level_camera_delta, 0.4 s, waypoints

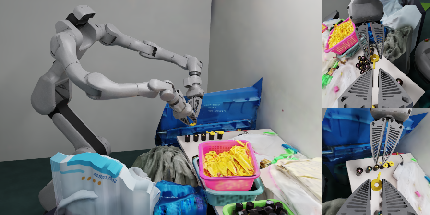R 170 747 1810, 43 72 54, 90 -39 -20, 30. L 189 730 1875, -4 72 -69, -81 38 45, 14. Camera 907, 0 34 94, 100 0 0

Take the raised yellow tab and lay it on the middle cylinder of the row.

R499499507500497499489 L501498498499500500501
